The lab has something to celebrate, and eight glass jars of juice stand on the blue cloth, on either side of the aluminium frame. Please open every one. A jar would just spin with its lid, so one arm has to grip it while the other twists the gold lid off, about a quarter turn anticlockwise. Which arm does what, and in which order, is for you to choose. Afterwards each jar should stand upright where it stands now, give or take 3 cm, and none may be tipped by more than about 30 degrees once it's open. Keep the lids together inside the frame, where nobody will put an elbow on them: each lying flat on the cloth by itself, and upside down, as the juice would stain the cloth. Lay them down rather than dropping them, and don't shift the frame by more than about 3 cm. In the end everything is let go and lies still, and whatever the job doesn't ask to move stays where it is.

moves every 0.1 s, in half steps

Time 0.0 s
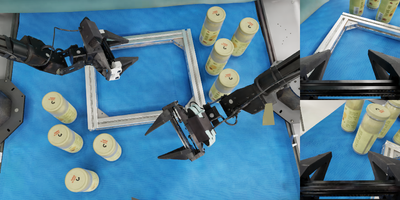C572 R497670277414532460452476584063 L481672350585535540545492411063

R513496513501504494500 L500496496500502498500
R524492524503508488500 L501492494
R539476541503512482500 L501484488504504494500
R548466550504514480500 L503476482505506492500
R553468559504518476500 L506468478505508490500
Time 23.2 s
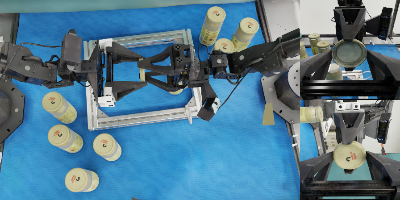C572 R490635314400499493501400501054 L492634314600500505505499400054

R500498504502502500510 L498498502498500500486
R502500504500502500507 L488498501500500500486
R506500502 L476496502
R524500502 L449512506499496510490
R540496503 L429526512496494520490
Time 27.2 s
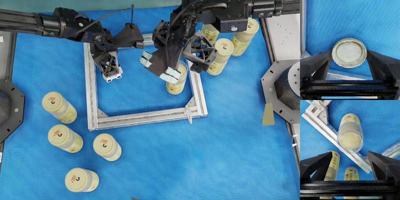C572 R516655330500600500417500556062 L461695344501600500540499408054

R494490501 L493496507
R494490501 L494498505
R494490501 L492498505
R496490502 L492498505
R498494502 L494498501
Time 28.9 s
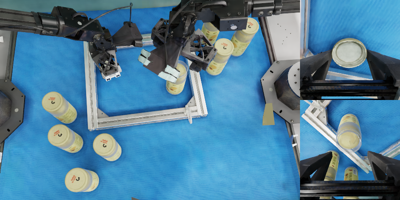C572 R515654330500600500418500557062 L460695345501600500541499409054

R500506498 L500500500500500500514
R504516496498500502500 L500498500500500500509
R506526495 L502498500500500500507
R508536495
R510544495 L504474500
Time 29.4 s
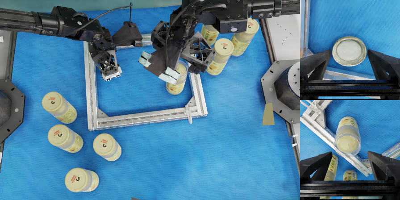C572 R514657329497600499418498557062 L460695345500600499541499409062

R510550497 L506452502500500498500
R510550497 L514436505505500490500
R510550497499500494500 L519434508507500485500
R512540499499500492500 L524438506510500479500
R512528499499500492500 L524444504510502475500
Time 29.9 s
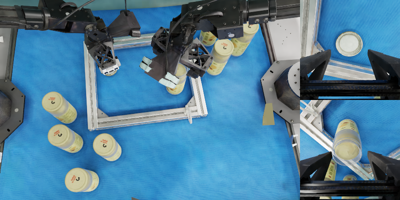C572 R514663329496600499418497557062 L463682346510599503541499409062

R512520497499500494500 L522450500512502471500
R512518499499500494500 L520456500513502469500
R510516499501500494472 L522460498515502467500
R510512501501498494472 L524462496517504465500
R508510501501498494483 L523464492517504463500
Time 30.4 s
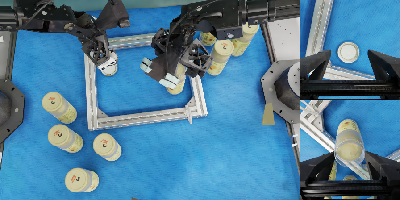C572 R514664329497600499417498556050 L466672347534593514541499409062

R506510501500500496485 L525464492517504461500
R506494501501500494485 L525464492517504459500
R506474501500500496485 L525466492515504459500
R508446497500504504490 L523472492515504463500
R506420495501508514490 L519476492513504467500
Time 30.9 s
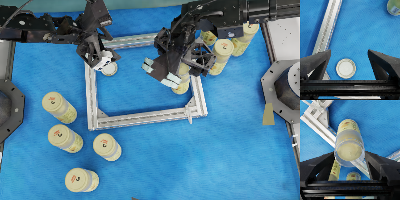C572 R517661329501600499418501557050 L470664347560576524540498408062

R503404492500510522490 L517480489512504473500
R523412488499514516490 L517482491512504473500
R543422486497516508490 L517480489512504473500
R556434483498516504490 L517482491510504473500
R570460480498518496490 L515482491510504473500
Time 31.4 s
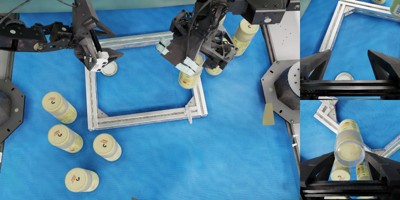C572 R525646327495600498426497567050 L472658346575559531539498408062

R580480475497518490490 L515482491510506473500
R580490475497518488490 L515482487512508475500
R580504479499518486490 L515482487514508473500
R580516481501518486490 L513480489512506471500
R565520485501516488490 L511486489510504477500
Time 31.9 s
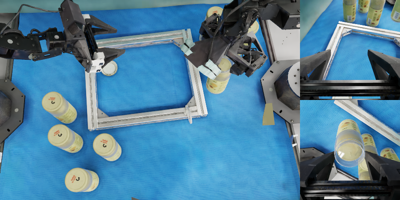C572 R541646324504600497436505576050 L474653345585540533537498407062

R555534489503516492490 L511486489510504475500
R547544492504518496490 L511486487512506475500
R531536493506512501490 L511492489510506481500
R515536493503508506490 L509496489507504485500
R502538494503508510490 L507502489507504487500
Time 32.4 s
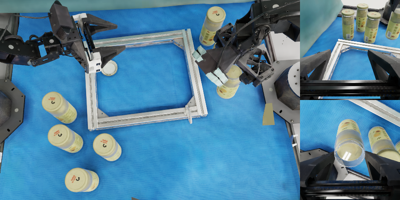C572 R549655322505600499446504584050 L475647345592519535535498407062

R498536498503508512490 L509502487505504486500
R498530496503504510490 L509502489505504488500
R500524496501502506490 L507502489505504490500
R500520496 L507504489505504490500
R500518498 L507504489505504490500
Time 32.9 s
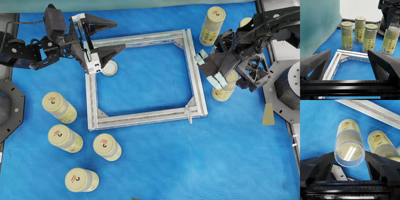C572 R549661322499600500449500586050 L476643344594507534535498406062

R500514498 L507508491505504492500
R500516496 L507508489504504494500
R500518496 L507506489504504494500
R500516496 L505510488504504496500
R500512498 L505512490
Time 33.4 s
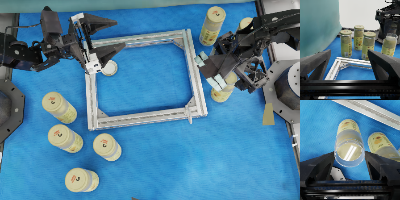C572 R549663322498600500449499586050 L476641343594499534534499406062

R500508496 L507516493
R500508496 L507520493
R502508496 L505518492
R500506496 L505512492
R502504498 L502508494
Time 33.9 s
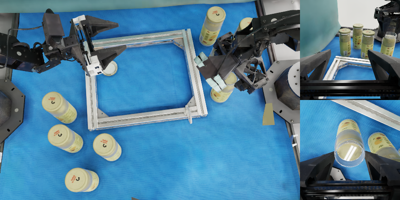C572 R549663322499600500449499586050 L476643343595499533533500405062

R500504496 L502504498
R502504498
R500504498
hold
R502504498
R502504498
hold
R500502498500500500514
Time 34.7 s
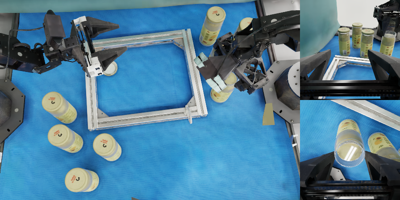C572 R549664322499600500449499586051 L477643342595500532532500405062

R500502498500500500514
R502502500500500498510
R502496502
R500480504500500502500
R498464502
